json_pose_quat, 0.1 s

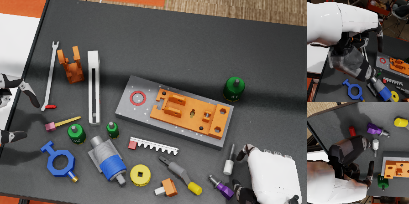R 283 -162 73, 27 32 -91, 96 -5 27, 35, tips 11 79 184, 0 129 183, -11 82 116, -28 85 117, -46 87 119. L 279 189 216, -2 -76 -65, -95 22 -23, 40, tips 6 -72 186, -4 -132 182, -16 -84 118, -33 -83 117, -51 -87 118. Camera 93 -33 765, 40 6 -91, 14 -99 0
{"right": {"position": [0.283, -0.162, 0.073], "rotation": [0.020, -0.692, -0.689, -0.214], "gripper": 0.035, "thumb": [0.011, 0.079, 0.184], "index": [0.000, 0.129, 0.183], "middle": [-0.011, 0.082, 0.116], "ring": [-0.028, 0.085, 0.117], "little": [-0.046, 0.087, 0.119]}, "left": {"position": [0.279, 0.189, 0.216], "rotation": [0.252, 0.527, -0.740, 0.334], "gripper": 0.040, "thumb": [0.006, -0.072, 0.186], "index": [-0.004, -0.132, 0.182], "middle": [-0.016, -0.084, 0.118], "ring": [-0.033, -0.083, 0.117], "little": [-0.051, -0.087, 0.118]}}

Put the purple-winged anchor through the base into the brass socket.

{"right": {"position": [0.269, -0.163, 0.072], "rotation": [0.060, -0.744, -0.622, -0.237], "gripper": 0.032}, "left": {"gripper": 0.039}}
